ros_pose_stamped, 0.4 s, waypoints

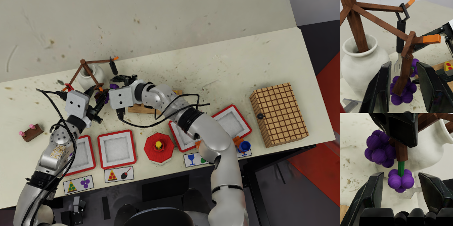R 418 64 92, 47 71 -52, 79 -8 60, 41. L 401 100 132, 78 -58 -25, -59 -81 1, 28. Camera 68 -26 935, 28 -6 -96, -20 -98 0
right_pose: {position: {x: 0.4183, y: 0.0640, z: 0.0921}, orientation: {x: -0.553, y: -0.676, z: -0.486, w: 0.048}}
right_gripper: {position: 0.0413}
left_pose: {position: {x: 0.4011, y: 0.0996, z: 0.1315}, orientation: {x: 0.752, y: -0.244, z: 0.580, w: 0.194}}
left_gripper: {position: 0.0276}

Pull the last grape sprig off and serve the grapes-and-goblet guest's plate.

right_pose: {position: {x: 0.4177, y: 0.0648, z: 0.0914}, orientation: {x: -0.550, y: -0.678, z: -0.485, w: 0.050}}
right_gripper: {position: 0.0366}
left_pose: {position: {x: 0.4008, y: 0.0989, z: 0.1315}, orientation: {x: 0.749, y: -0.247, z: 0.584, w: 0.193}}
left_gripper: {position: 0.0256}
